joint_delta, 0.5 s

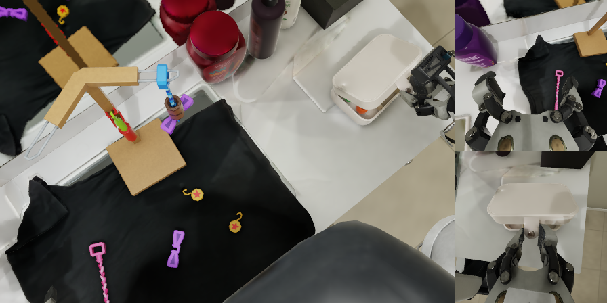R joints -155 -55 148 -119 -29 -25 32, 237 -512 105, 70 9 -71, 12 -99 -1, 28. L joints 109 -79 -122 -134 52 -28 -60, 361 352 169, 80 -20 -56, -25 -97 -2, 120. Camera 211 -7 980, 17 -13 -98, -61 -79 0

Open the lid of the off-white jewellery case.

R512558555475574549629493
